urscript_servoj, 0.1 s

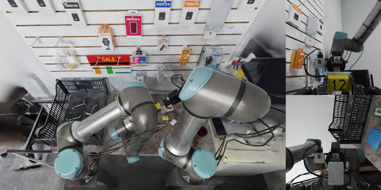R joints 62 -78 116 -60 -55 -257, 337 -163 373, -40 86 -31, 13 -28 -95, 52. L joints 20 -26 131 -303 -85 -178, 317 -116 359, 40 -86 32, -91 -42 -1, 38. Camera -128 -32 1162, 55 0 -83, 0 -100 0
servoj([1.0741, -1.3699, 2.0325, -1.0481, -0.9665, -4.4811]) # right
rq_move(104) # right
servoj([0.3481, -0.4505, 2.2800, -5.2934, -1.4846, -3.1045]) # left
rq_move(144) # left

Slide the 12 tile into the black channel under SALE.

servoj([1.0663, -1.3657, 2.0220, -1.0378, -0.9712, -4.4856]) # right
servoj([0.3461, -0.4436, 2.2886, -5.3049, -1.4818, -3.1037]) # left
rq_move(255) # left
